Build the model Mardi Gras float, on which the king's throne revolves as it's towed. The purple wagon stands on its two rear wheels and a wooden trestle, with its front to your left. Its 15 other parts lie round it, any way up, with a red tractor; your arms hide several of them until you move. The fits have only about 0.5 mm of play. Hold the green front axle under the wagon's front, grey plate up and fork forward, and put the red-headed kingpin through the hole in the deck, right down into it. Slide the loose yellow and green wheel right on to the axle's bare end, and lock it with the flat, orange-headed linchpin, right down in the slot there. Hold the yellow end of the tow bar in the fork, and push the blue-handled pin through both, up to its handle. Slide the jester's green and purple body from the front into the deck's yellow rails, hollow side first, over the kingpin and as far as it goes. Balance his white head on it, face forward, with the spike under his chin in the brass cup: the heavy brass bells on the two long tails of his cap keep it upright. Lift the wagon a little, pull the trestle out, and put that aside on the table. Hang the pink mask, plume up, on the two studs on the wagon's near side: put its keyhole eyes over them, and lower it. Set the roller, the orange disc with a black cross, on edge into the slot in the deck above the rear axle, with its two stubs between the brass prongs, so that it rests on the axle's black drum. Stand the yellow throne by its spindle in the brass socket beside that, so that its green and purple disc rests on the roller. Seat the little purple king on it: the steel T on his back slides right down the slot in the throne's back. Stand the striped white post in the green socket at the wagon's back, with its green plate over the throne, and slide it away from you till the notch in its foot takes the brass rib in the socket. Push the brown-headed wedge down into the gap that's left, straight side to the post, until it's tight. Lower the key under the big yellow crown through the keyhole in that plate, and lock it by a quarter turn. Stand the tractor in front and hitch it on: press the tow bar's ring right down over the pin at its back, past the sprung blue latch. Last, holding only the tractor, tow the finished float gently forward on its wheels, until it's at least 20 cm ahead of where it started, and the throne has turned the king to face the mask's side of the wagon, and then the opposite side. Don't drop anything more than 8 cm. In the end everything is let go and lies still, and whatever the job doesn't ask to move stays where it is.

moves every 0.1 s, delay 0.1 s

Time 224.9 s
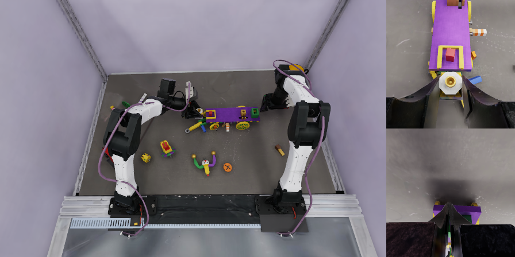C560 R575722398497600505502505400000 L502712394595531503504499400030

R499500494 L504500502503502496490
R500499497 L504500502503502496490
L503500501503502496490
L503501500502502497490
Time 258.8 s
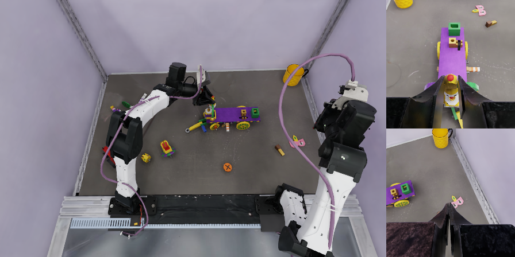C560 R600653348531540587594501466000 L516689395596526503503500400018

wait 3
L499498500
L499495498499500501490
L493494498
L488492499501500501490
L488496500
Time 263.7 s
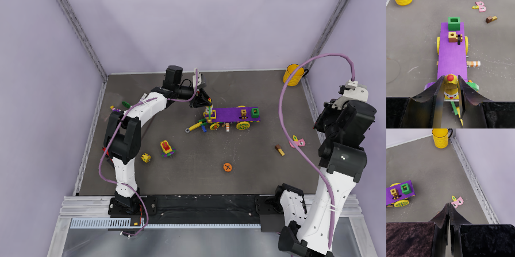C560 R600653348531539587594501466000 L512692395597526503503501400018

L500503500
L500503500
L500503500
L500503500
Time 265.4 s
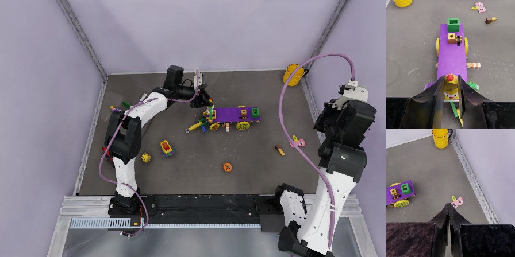C560 R600653348531539587594501466000 L514692395597525502502502400018

L506502501
L505502501
L505502501499501501490
L504502501
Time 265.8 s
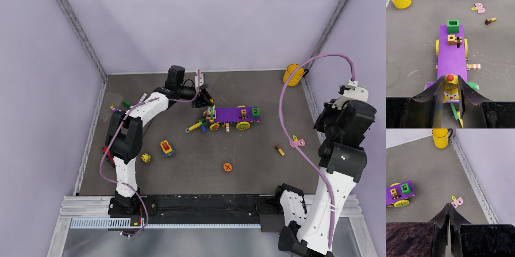C560 R600653348531539587594501466000 L515692395597525502501502400018

L503502501
L502502501
L502502501
L502502501
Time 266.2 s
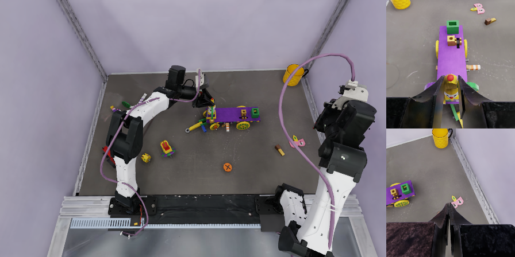C560 R600653348531539587594501466000 L515692395597525501501502400018

L501502501
L501502500
L501502500
L501502500
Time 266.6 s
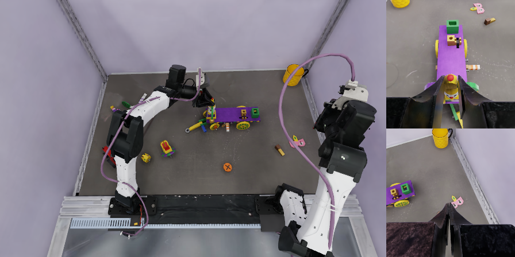C560 R600653348531539587594501466000 L516692395597525501501501400018

L501502500
L501502500
L501502500
L501502500
L501502500
R499503501500501500538 L501502500500500500525
R498506502500502500538 L501502500500500500525
R495510503500502501532 L500502500500500501523
R493515504500503502500 L496496499
R490520506499503503500 L488492501497498501500
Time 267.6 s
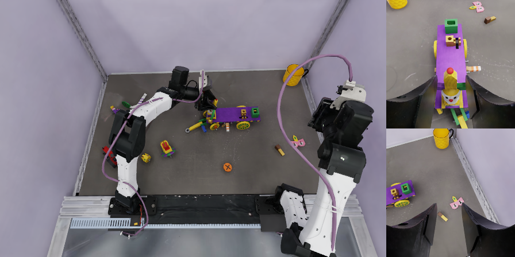C560 R599653349530539587594501467037 L518694394597526499499503400041

R488523508499504504500 L485490501496497501500
R481528511500504504500 L483485499496498501500
R476532514500504505500 L481480498495498501500
R464540518501502505500 L476476500497497501500
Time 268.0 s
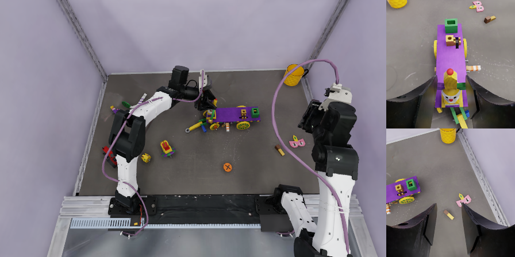C560 R592660351527542587595503470037 L517694394596527500499502400041

R458543522501501506500 L472472501500495500500
R450546524502499505500 L466488499503491501500
R447545525503498505500 L461505498506487501500
R444545527503497505500 L456524491507484502500
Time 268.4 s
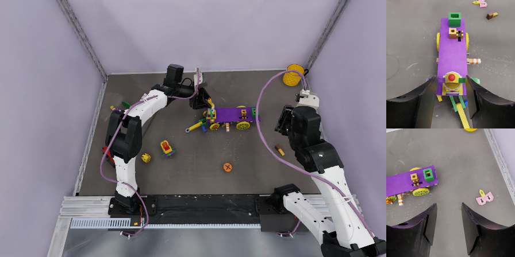C560 R576674357516545588598506479037 L510694395595530505505499400041

R442545527503497505500 L454540489506482504500
R442544526505496504500 L455547487504481504500
R440543525506496504500 L455542490506481503500
R441544523506495503500 L458525496508482501500
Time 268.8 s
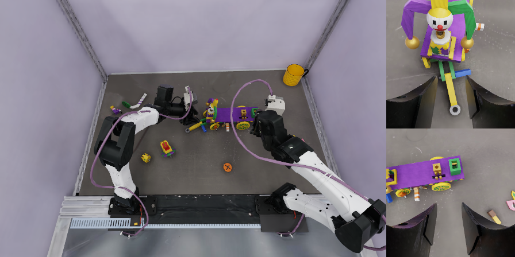C560 R556691364506547588599507490037 L496715387590540517520497402041

R441543521506495503500 L463514501510484500500
R449540518505495502500 L474503505509487499500
R456540513503495500500 L481499505508490498500
R469533509502497499500 L495492508507493497500
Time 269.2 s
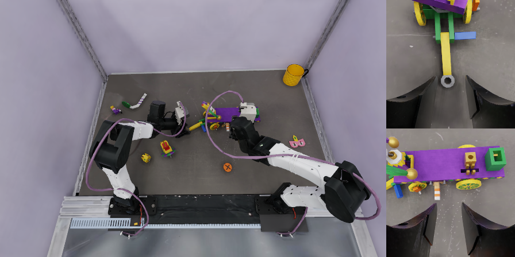C560 R538707369498548588600505500037 L485729382584546529534498406041

R477528507502498498500 L505488510506496496500
R492523506500500497500 L507485509505498495500
R503522506499501495500 L506487506503500496500
R508515503499502495500 L506488503502500496500
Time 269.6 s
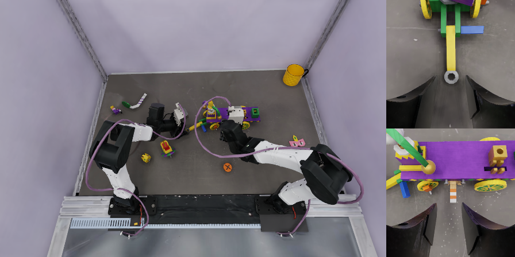C560 R530715372495548587600505504037 L483730383582546534538500408041

R508511500499501496500 L505487503502501496500
R507509498499501496500 L505487503503500496500
R507508497499501496500 L505487503503501496500
R507509496498501496500 L505486503503500496500
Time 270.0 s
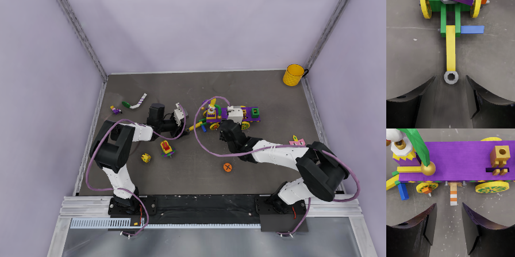C560 R530716373495548588600505503037 L484730383582546534538500408041

R508509496498501496500 L505487503503501496500
R507509496498501496500 L504488502502501496500
R507508497498501496500 L504490501502501497500
R505505499499501497500 L503491500502501498500
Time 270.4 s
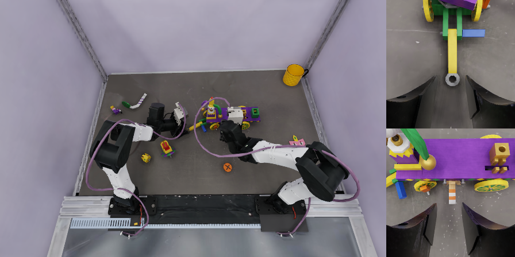C560 R531718372496549587600503503037 L484729384582545535539500408041

R504503499 L502492500
R503502499 L502494500
R502501499 L501497499
hold
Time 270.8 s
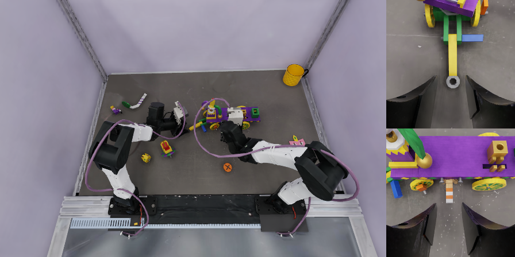C560 R531719372497549587600501502037 L485727384583542535539501408041

hold
hold
hold
hold
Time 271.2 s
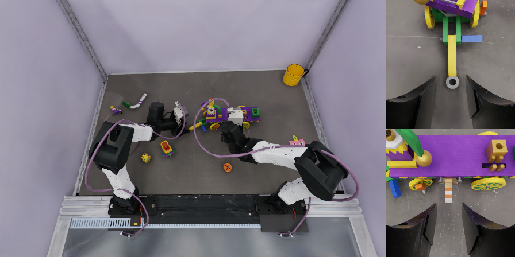C560 R532719372498549587600501502037 L485727384584542535538501408041

hold
hold
hold
hold
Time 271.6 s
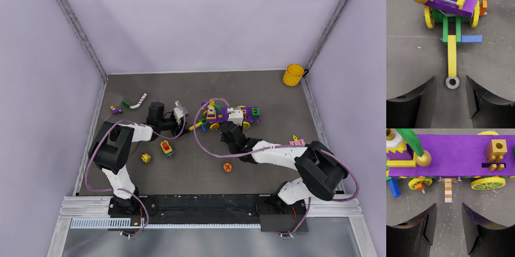C560 R532719372498549587600501502037 L485727384584542535538501408041

hold
hold
hold
hold
L502504501497499503500
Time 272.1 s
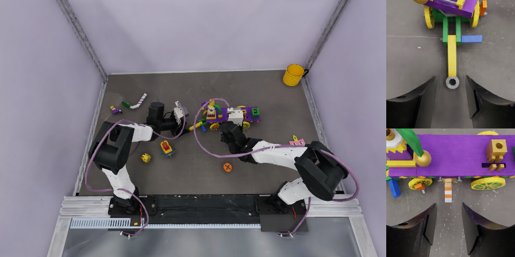C560 R532719372498549587600501502037 L485727384584542535538501408041

L505507503495497507500
L510506506496497506500
L512504512499497505500
L511507514500497503500
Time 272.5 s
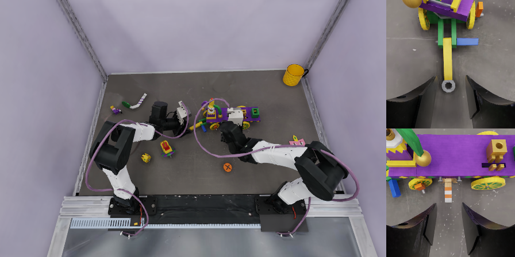C560 R532719372498549587600501502037 L488727383583545533537501407041

L509512514499496502500
L510514513499496502500
L511512514500497501500
L511509514501497501500
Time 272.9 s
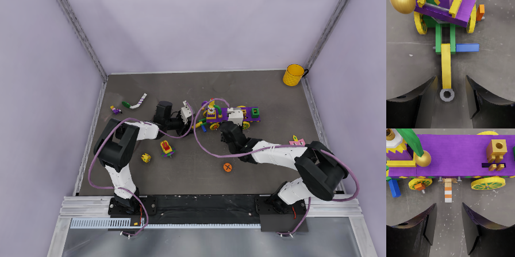C560 R532719372498549587600501502037 L491729384582547533537500407041

L509508514501497501500
L505506512501497501500
L503504512501497501500
L501502512501497500500
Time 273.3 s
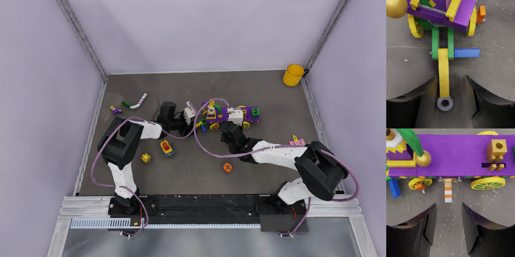C560 R532719372498549587600501502037 L494732384582548532537499407041

L501502512502497500500
L500502511501497500500
L500503510
L500502509
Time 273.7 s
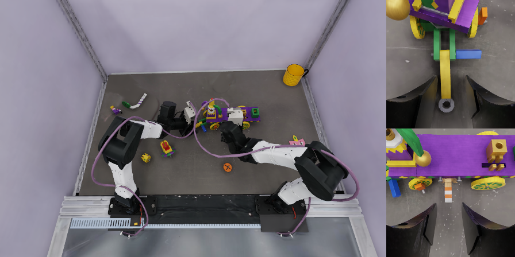C560 R532719372498549587600501502037 L494732385582548532537500407041

L499500507
L499499504
L499499502
hold
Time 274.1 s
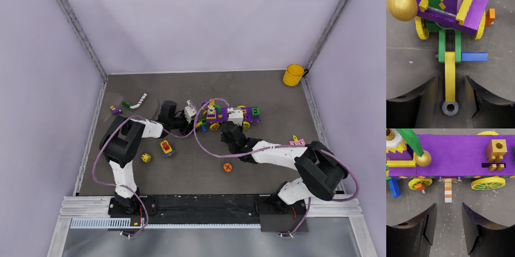C560 R532719372498549587600501502037 L494732387581548534539500408041

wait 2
R497500506501500500500
R494501511503499501500
R493504516
R493506519
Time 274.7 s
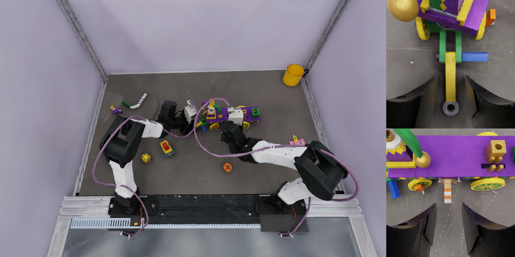C560 R532719373498549587600501502037 L494732387581548534539500408041

R493508519
R493506519501498501500
R493507517500498500500
R495508515
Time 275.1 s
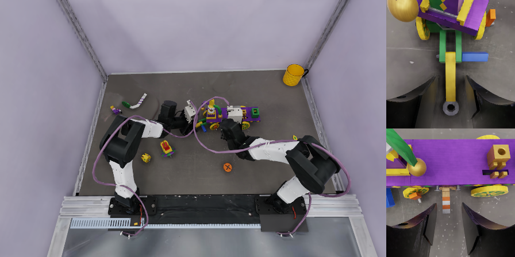C560 R533722377500549587600500500037 L494732387581548534539500408041

R495507510
R495505506
R494502504
R493501503
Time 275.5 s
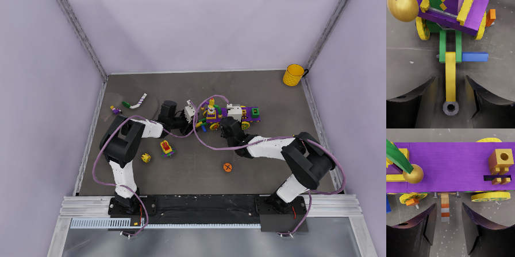C560 R533723379500549587600499500037 L494732387581548534539500408041

R494502502
R495502502
R496501502
R497499501
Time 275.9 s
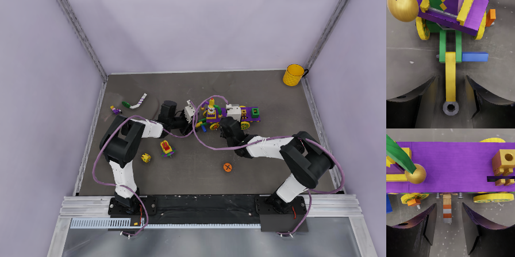C560 R532724380499549587600500502037 L494732387581548534539500408041

R498498501
hold
hold
hold
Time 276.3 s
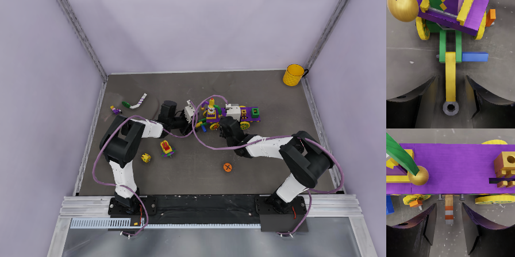C560 R531724380498549587600500502037 L494732387581548534539500408041

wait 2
R502499493499501499500
R503497487
R505494481
R506490476
R506487476
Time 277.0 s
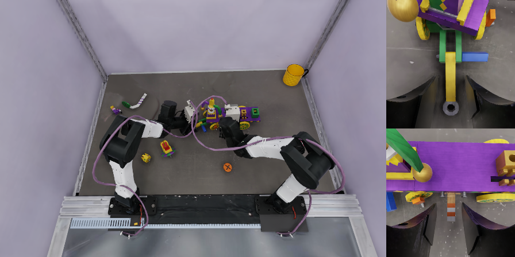C560 R531723379497549587600500504037 L494732387581548534539500408041

R506489477500502500500
R508497482499503499500
R510503487498503499500
R512507490498504498500
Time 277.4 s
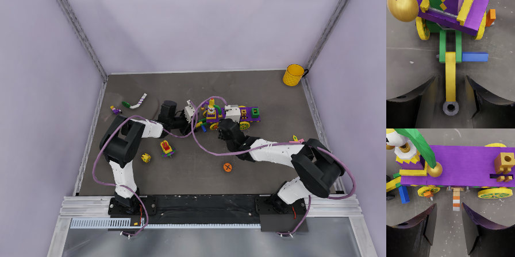C560 R528717375494546588600502506037 L494732387581548534539500408041

R512509490498504498500
R511508491498503498500
R511507491498503498500
R508505493498503499500
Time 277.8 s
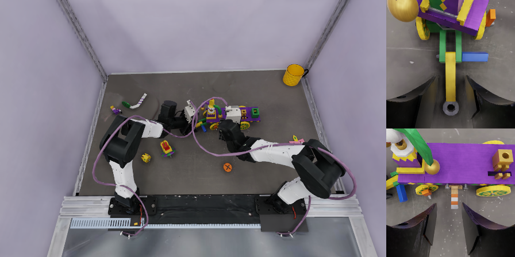C560 R530718374495547588600501505037 L494732387581548534539500408041

R505501496
R502500498
hold
hold
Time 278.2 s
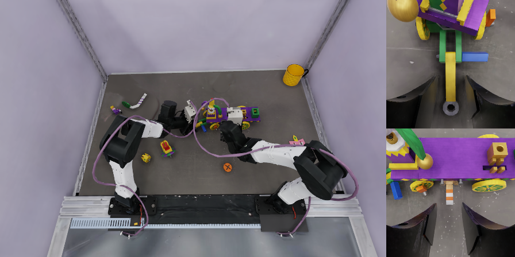C560 R531718373498548588600501502037 L494732387581548534539500408041

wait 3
R498502505
R496504509500498501500
R496506514
R495508518
R495509520
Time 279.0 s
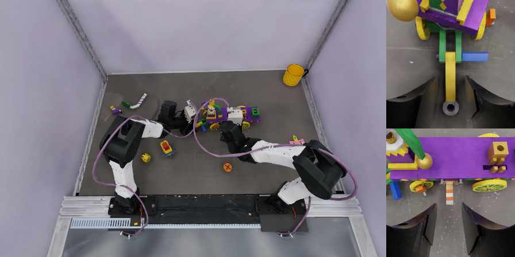C560 R531720373498549587600501502037 L494732387581548534539500408041

R493507522
R493505521501498501500
R493504520
R492500517502498501500
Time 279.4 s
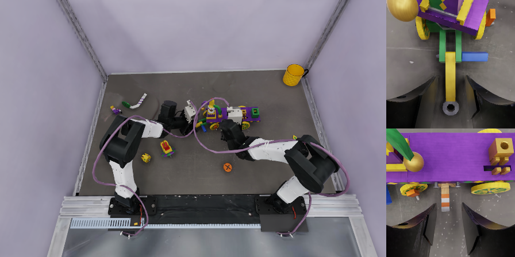C560 R533724376500551586600499500037 L494732387581548534539500408041

R492497514502497502500
R492494512502497502500
R492494512502497502500
R492494511502498502500
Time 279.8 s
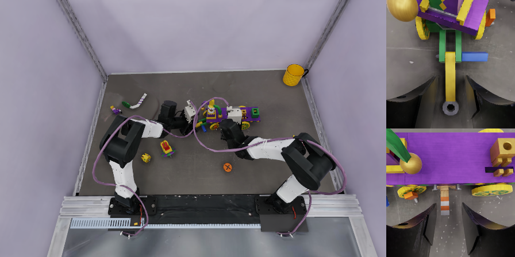C560 R533725377500551586600499500037 L494732387581548534539500408041

R492494511502498502500
R493495510502498501500
R495498506
R498500502
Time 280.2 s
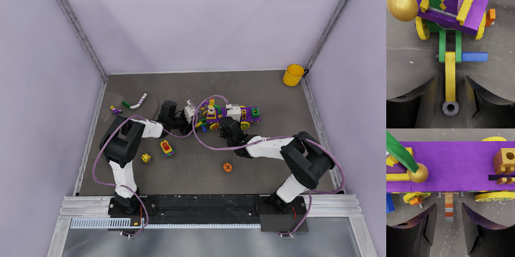C560 R531724380498549587600501502037 L494732387581548534539500408041

hold
hold
hold
R501500500500500500462 L500500500500500500460
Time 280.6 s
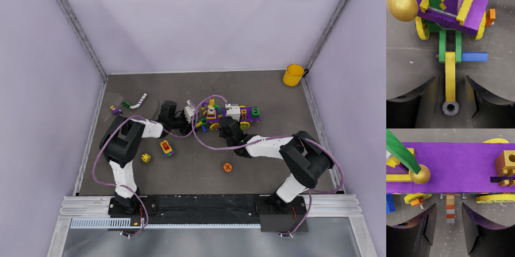C560 R531724380498549587600500503037 L494732387581548534539500408041

R502500500500500500462 L500500500500500500460
R502500500500500500475 L500500500500500500470
R501500500500500501490 L500500501500500500487
R501500500500500501489 L499503498499501502487
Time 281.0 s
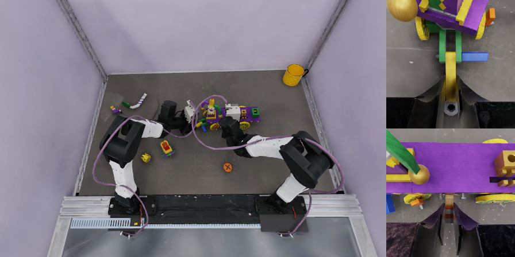C560 R531724380498549587600500502011 L494732387581548534539500408014

R501500500500500501489 L498506495497502503487
L495507493495505507490
L492508492492508511490
L493505494492512512490
L494503495492515511490
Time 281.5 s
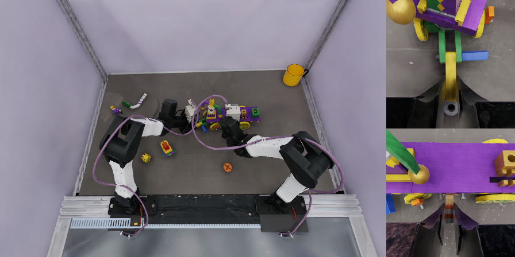C560 R531724380498549587600500502011 L494732387580550532536500407014

L495502498494518507490
L496502500496521503490
L496501500497522500490
L497501500497522499490
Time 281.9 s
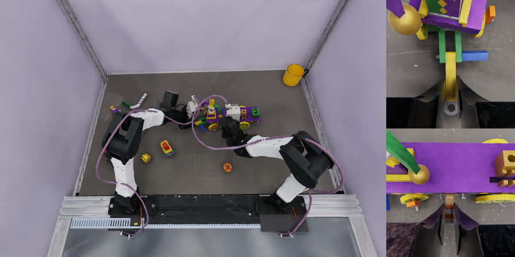C560 R531724380498549587600500502011 L493731390579558518522499402014

L498498502497520499490
L499496504497518499490
L501492503498512499490
L503488500499506499490
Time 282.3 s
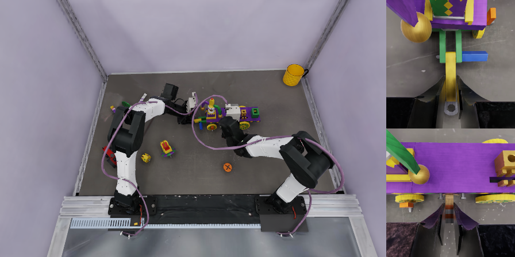C560 R531724380498549587600500502011 L493730394581559504506499400014

L504483496499503498490
L505479497499502498490
L504473500500502497490
L505469500501502497490
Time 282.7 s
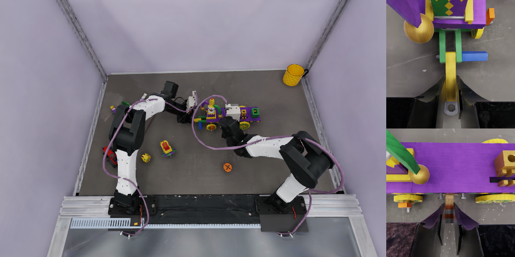C560 R531724380498549587600500502011 L492729394580560501504497400014

L506468502503502497490
L508467503505502496490
L508468503505502496490
L509468504505503495490
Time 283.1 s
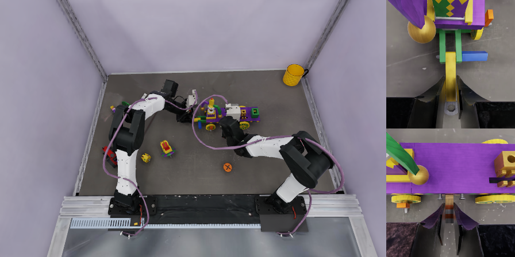C560 R531724380497549587600500503011 L492729393579561500505495400014

L509468504505503495490
L509468504505503495490
L510468504506503494490
R501500498 L511468504506503494490
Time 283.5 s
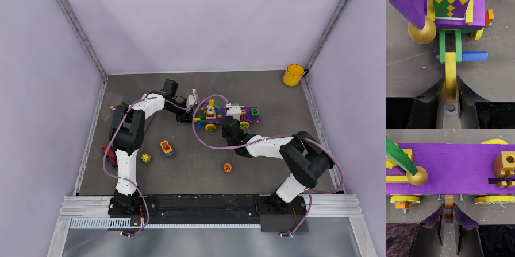C560 R531724380497549587600501503011 L491728393579562500505494400014

R501501498 L510470504506503494490
R501501498 L510471504506503494490
R501500498 L510475503506502494490
R501500498 L509481503505502494490
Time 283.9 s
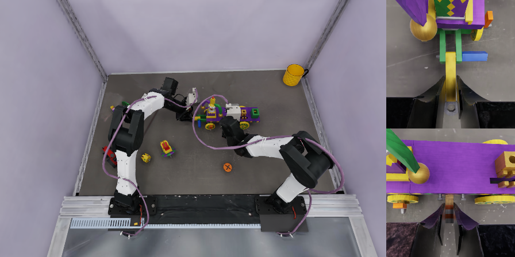C560 R531724380497549587600501503011 L492724394579561501504496400014

R501500498 L508490502503502495490
R501500499 L505499503501501496490
R502500499 L502504502
R502500499 L500506502
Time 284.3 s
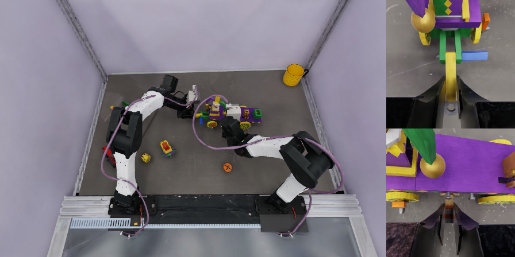C560 R531724380497549587600501503011 L494719394582557501502500400014

R502500499 L499507502
R502500499 L498508501
R502500500 L497508501
L497509501
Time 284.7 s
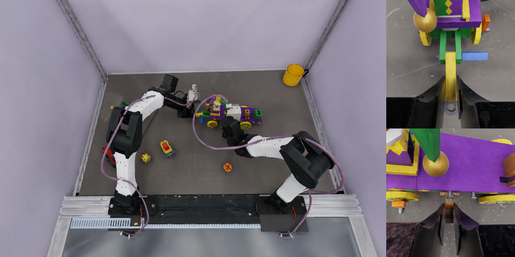C560 R531724380497549587600501503011 L495718394583556501501501400014

L497509500
L497509500
L497509500
R500500499 L496508500
R499500498 L495506501
